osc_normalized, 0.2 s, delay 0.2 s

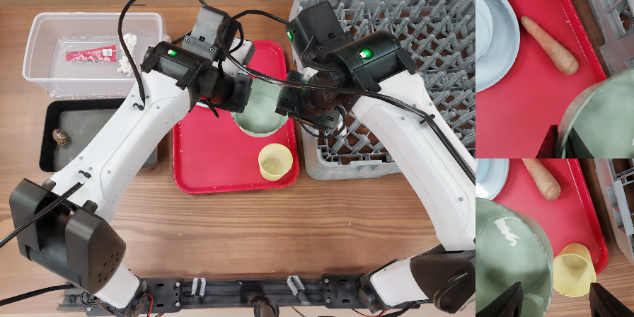R 329 -82 220, 22 15 -96, -32 -92 -22, 45. L 382 23 186, 29 -37 -88, -42 -88 23, 6. Camera 63 31 783, 30 -1 -95, -2 -100 0

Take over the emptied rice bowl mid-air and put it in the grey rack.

[0.005, 0.009, -0.046, 0.000, 0.000, 0.000, 0.06, 0.000, 0.000, 0.000, 0.000, 0.000, 0.000, 1.00]
